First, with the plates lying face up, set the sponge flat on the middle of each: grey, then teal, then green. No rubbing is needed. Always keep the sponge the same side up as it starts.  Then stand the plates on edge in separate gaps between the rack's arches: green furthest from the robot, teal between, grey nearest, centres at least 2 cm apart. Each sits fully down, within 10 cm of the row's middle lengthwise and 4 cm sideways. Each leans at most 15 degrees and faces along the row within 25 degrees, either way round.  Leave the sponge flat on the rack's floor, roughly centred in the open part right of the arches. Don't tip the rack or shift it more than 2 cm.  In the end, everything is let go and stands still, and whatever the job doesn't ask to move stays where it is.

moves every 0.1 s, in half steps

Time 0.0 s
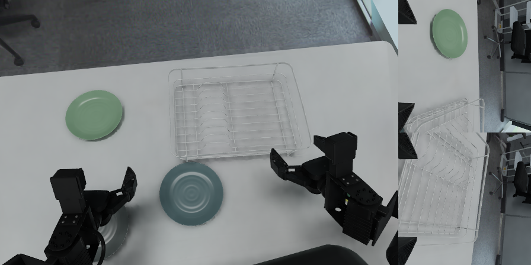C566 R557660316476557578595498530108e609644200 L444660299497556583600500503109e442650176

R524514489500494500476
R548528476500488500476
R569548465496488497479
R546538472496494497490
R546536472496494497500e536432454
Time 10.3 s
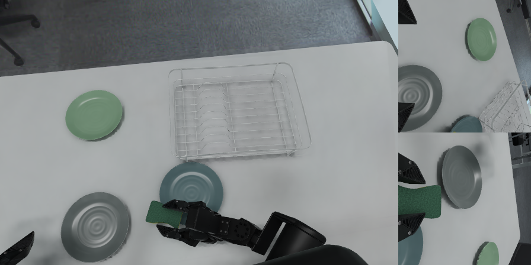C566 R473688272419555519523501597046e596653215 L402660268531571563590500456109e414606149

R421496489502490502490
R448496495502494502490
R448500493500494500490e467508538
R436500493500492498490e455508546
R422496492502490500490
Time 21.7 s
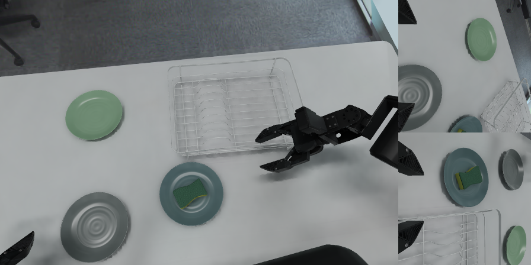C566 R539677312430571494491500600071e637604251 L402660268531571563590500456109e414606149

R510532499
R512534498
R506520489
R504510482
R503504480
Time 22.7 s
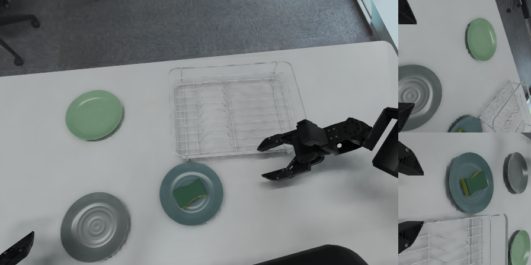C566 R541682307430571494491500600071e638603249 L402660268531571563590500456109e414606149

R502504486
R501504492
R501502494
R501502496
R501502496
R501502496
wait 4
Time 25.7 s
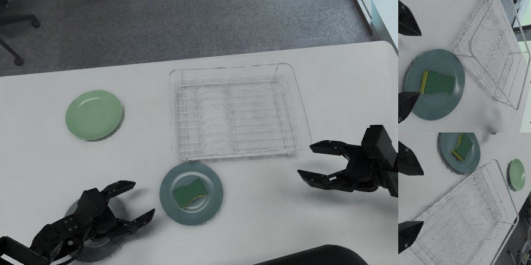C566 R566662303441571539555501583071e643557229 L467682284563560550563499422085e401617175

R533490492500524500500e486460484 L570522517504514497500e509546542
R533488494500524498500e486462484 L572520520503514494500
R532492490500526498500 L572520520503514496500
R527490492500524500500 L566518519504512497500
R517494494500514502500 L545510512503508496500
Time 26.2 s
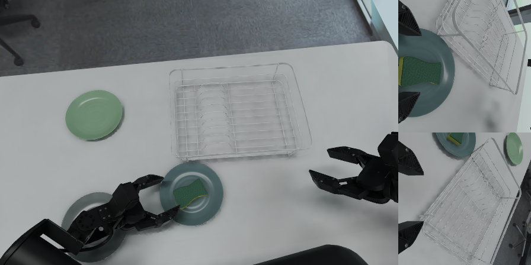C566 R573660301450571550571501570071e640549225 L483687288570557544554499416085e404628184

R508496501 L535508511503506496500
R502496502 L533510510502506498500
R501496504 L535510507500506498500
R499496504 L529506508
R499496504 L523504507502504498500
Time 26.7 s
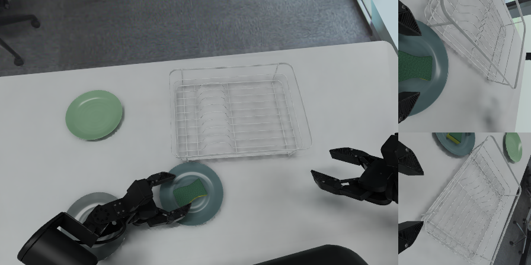C566 R574660301451571551572501569071e640549225 L491689289572556541550500413085e408633188

R499496504 L520504505
R499498504 L516506504
L516504504500502500500
L514504504500504500500
L514504504
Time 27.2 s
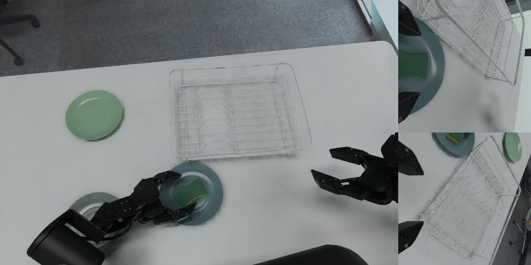C566 R574660301451571551572501569071e640549225 L494690290573555540548500412085e409636190

L510502503
L506500501
hold
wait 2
L500516500
L498530500
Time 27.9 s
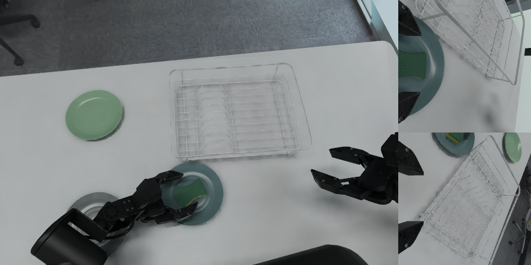C566 R574660302451571551572501569071e640549225 L495692291573555540548500412085e410637191

L498534498
L498526498
L500520500
L500518500
L502516500
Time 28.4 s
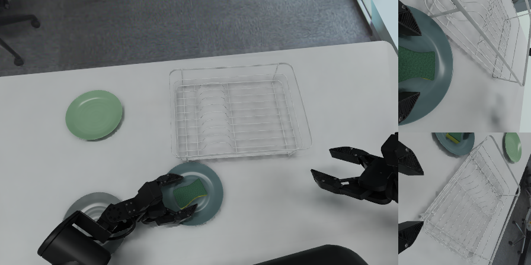C566 R574660302451571551572501569071e640549225 L494698290573555540548500412085e412638191

L500514498
L500514498
L500514500
L502510498
hold
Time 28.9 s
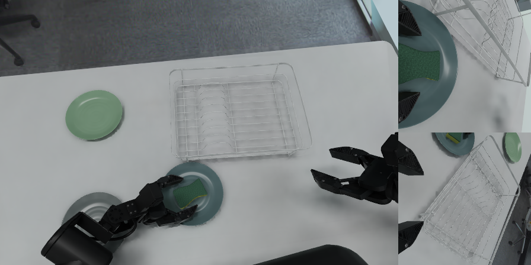C566 R574660302451571551572501569071e640549225 L494701290573555540548500412085e413639191

hold
hold
hold
L500500500500500498460
L500500500500500498460
L500500500500500500460
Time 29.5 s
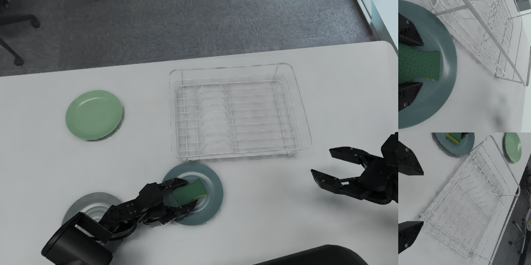C566 R574660302451571551572501569071e640549225 L495701290574555540548500412053e413639191

L500500500500500500477
L500500500500500500488
L500500500500500500489
L500500500500500500489
L500500500500500500489
L478464483500490500490
L458430464500482500490
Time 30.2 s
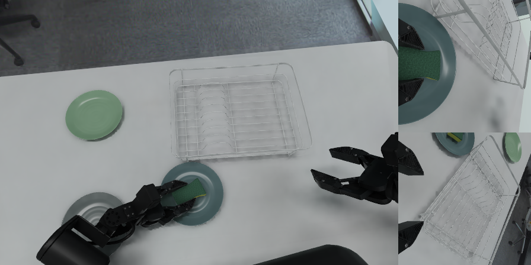C566 R574660302451571551572501569071e640549225 L492696289572554543552500415047e411636188

L444436480502482500490
L441458506500484500490
L439470522500484502490
L443480537502486502490
L445492547500488500490
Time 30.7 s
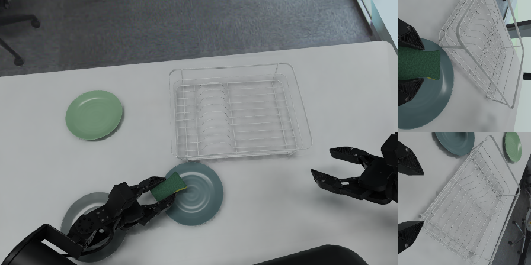C566 R574660302451571551572501569071e640549225 L478688292565554553563500422047e406629182

L442498555500486500490
L442496557502486502490
L444496557502488502490
L444496557500488500490
L444496559500488500490
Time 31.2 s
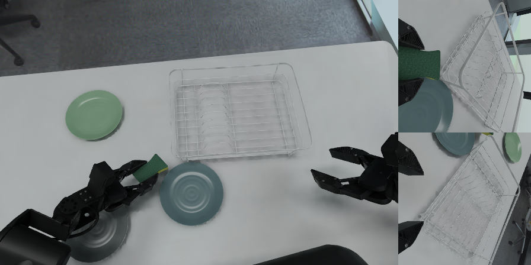C566 R574660302451571551572501569071e640549225 L465688305559555559571500429047e406631187

L444496559502488500490
L444494559502488500490
L446496557500488500490
L446496557502488500490
L446496557502488500490
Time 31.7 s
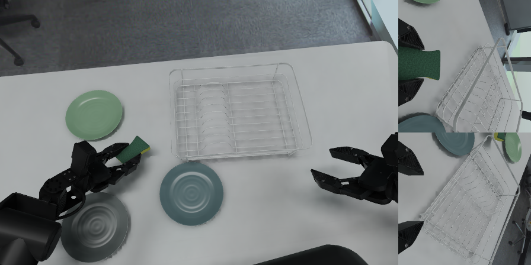C566 R574660302451571551572501569071e640549225 L451688319552555565578500437047e407634194

L446498555500488500490
L446496557500488500490
L448496556500488500490
L448496556500488500490
L448498556502488500490
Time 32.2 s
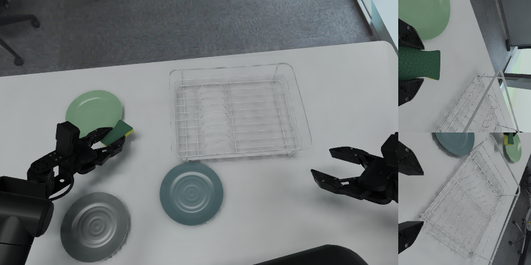C566 R574660302451571551572501569071e640549225 L438687332545555570584500446047e409636203

L446498555502488500490
L448498556500488500490
L446496557500488500490
L448496556500488500490
L448508554500488500490
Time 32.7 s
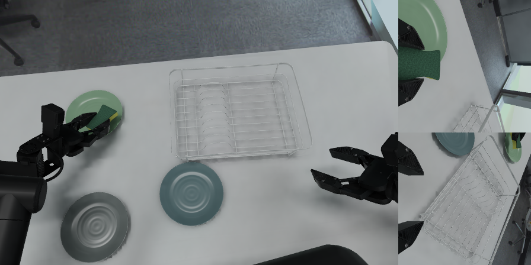C566 R574660302451571551572501569071e640549225 L424688345537555575589500455047e411637214

L451518552502490500490
L455524546500490500490
L472516531500492500490
L483518520
L486526514500498500490
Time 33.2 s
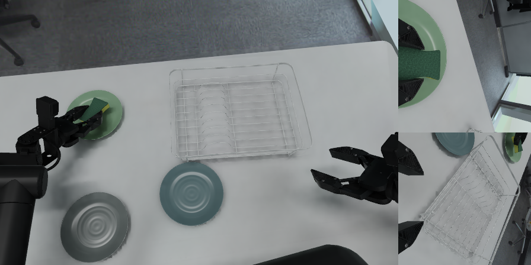C566 R574660302451571551572501569071e640549225 L416693353533554577592500461047e414638223

L487530510
L490522511500496500490
L493518509
L495516507
L493512507
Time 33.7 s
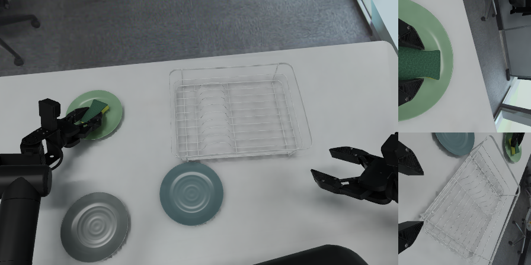C566 R574660302451571551572501569071e640549225 L414699355531554578593500463047e416638226

L493512507
L495510507500498502490
L495512505
L499506504
L498502502500500500527
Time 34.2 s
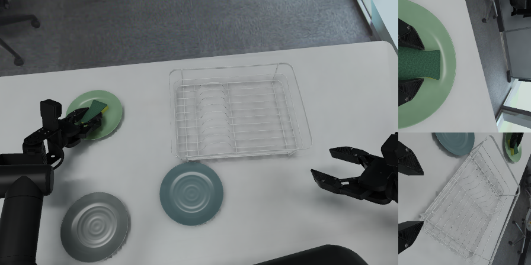C566 R574660302451571551572501569071e640549225 L413701356530555578593500464049e417638228

L500500502500500500527
L500500500500500500522
L502500500500500500509
L500500500
hold
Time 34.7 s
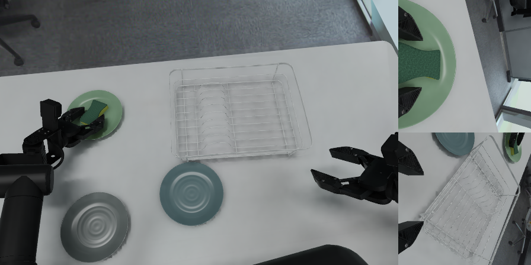C566 R574660302451571551572501569071e640549225 L413701356530554578593500464073e417638229

hold
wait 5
L500500500500500500462
L500500500500500500462
L500500500500500500470
L500500500500500500488
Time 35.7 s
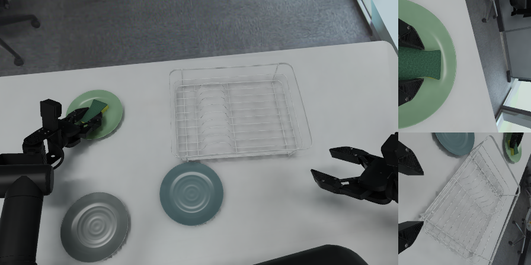C566 R574660302451571551572501569071e640549225 L413701356530554578593500464047e417638228

L500500500500500500489
L500500500500500500489
L500500500500500500489
L522456501500504500490
L544412500500508500490
L554382503504512501490
L552384501502512500490
L559390500502510500490
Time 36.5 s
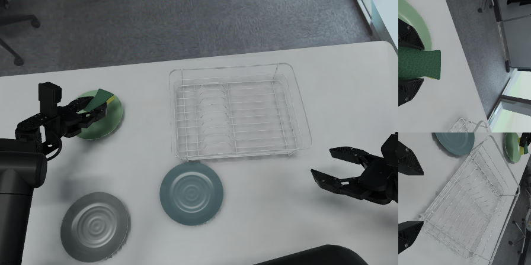C566 R574660302451570551572501569071e640549225 L424680356536556575590499457047e412635225

L562388502504510501490
L580402503504512501490
L590416504502514500490
L593448502502512500490
L585474501502510500490
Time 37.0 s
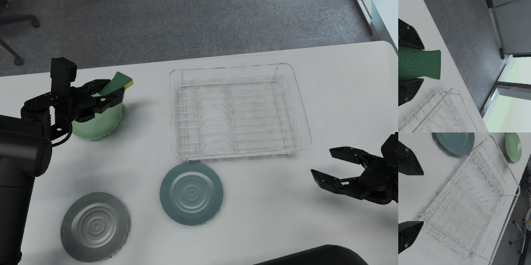C566 R574660302451570551572501569071e640549225 L444662356543555572586500449047e412634228

L581492499500508498490
L557492500502506498490
L557500500502506500490
L563508500500506500490
L581512499500508500490
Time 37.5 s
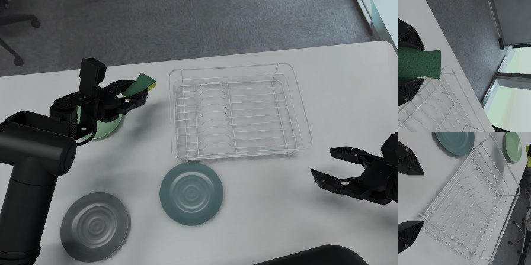C566 R574660302451570551572501569071e640549225 L460663356546555570583500444047e417636231

L554506501
L555508499500506500490
L563512500500506500490
L577514498500508498490
L555510497
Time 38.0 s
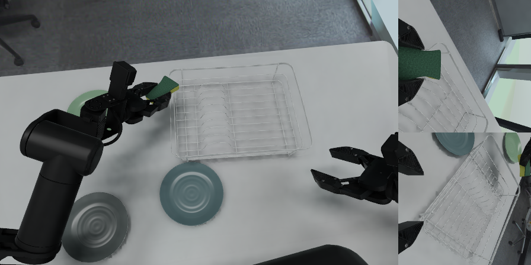C566 R574660302451570551572501569071e640549225 L475666355550555567580500440047e423639234

L553508499500504500490
L563510500500504500490
L579512498500508500490
L553510499
L552510501500504500490
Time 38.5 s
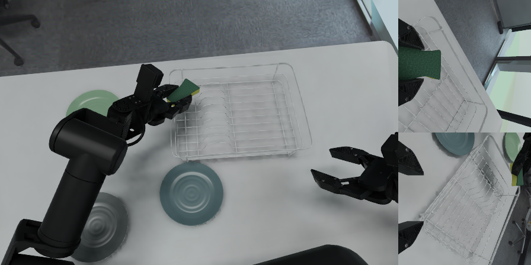C566 R574660302451570551572501569071e640549225 L489669355552555565578500437047e429641237

L563514500500506500490
L579514498500508498490
L552510501
L553510499500504500490
L561512500500506502490
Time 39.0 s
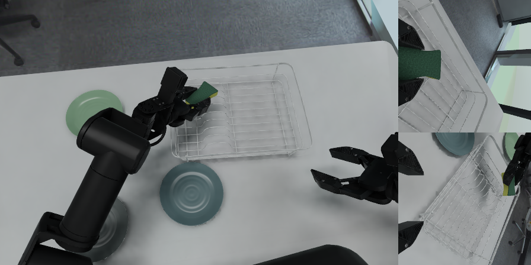C566 R574660302451570551572501569071e640549225 L504672355555555563575500434047e436643240

L579512498500508500490
L552508501
L553510499500504500490e514494516
L561512500502506500490e515492520
L577512498502508500490
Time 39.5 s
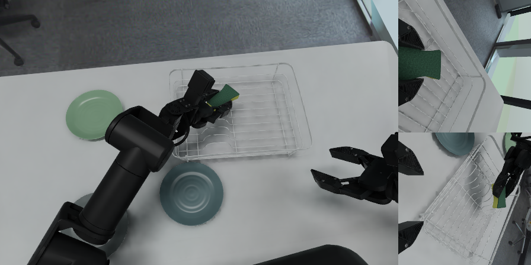C566 R574660302451570551572501569071e640549225 L520675354558555560572500430047e442642244

L555510499
L555510499500506500490
L560512502500506500490e523488523
L577514498500508500490e529486528
L553510499
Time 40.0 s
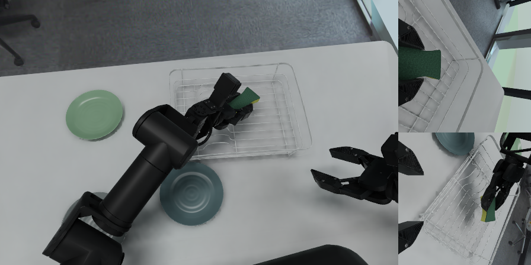C566 R574660302451570551572501569071e640549225 L535679354561555557568500427047e449641249

L551516499500504500490
L557526500500506500490
L567530497500508500490e529484524
L547522498e515482524
L522528503
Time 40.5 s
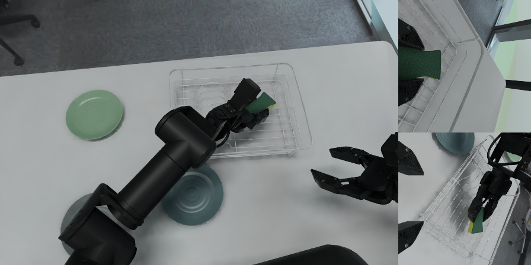C566 R574660302451570551572501569071e640549225 L547684354564554555565500424047e456639253

L516534502500504500490
L512538498
L510530499
L510522499e500488512
L508518497e496486516
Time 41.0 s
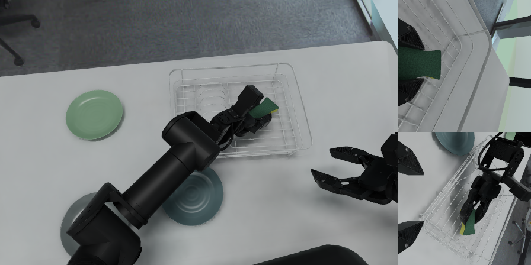C566 R574660302451570551572501569071e640549225 L551692353565554553564499423047e458638254

L500516502
L502514502500502500490
L504514501
L506512501
L506508501e500488512
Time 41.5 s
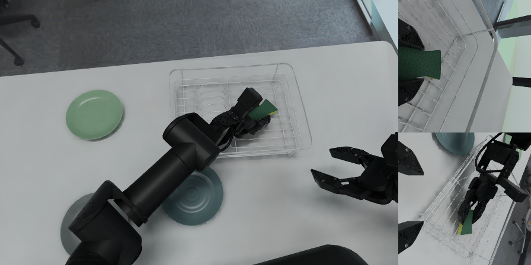C566 R574660302451570551572501569071e640549225 L551695354565554553563499423047e459637255

L504504501500502500527e496488512
L496502503502502502527
L496500503502500502522
L498500500500500500509
hold
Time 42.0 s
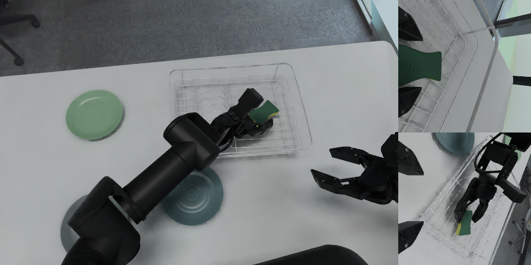C566 R574660302451570551572501569071e640549225 L551696354565555553563500422072e458635257

hold
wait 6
L498450500
L496402501498498498500
L479370505497488490460
L462374501492480485460
